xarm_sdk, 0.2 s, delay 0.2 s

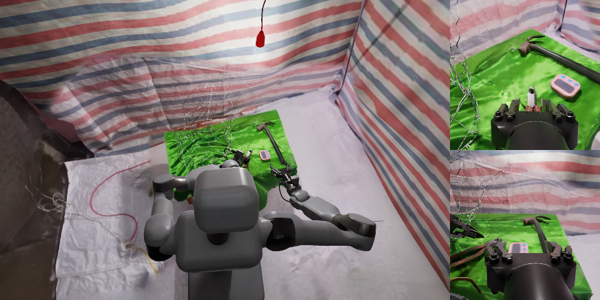R 466 -360 127, 91 20 -36, 22 -98 0, 77. L 555 -190 70, 60 -39 -69, -55 -83 -1, 43. Camera -135 -31 1480, 46 -2 -89, -8 -100 -2
right.set_servo_cartesian([465.6, -360.2, 126.5, -179.5, -69.2, 12.0])
right.set_gripper_position(743)
left.set_servo_cartesian([554.6, -190.2, 70.5, -179.4, -46.2, -34.0])
left.set_gripper_position(421)

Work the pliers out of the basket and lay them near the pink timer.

right.set_servo_cartesian([465.6, -360.2, 126.5, -179.6, -69.2, 12.1])
right.set_gripper_position(744)
left.set_servo_cartesian([506.6, -163.8, 97.9, -179.8, -46.1, -34.3])
left.set_gripper_position(423)
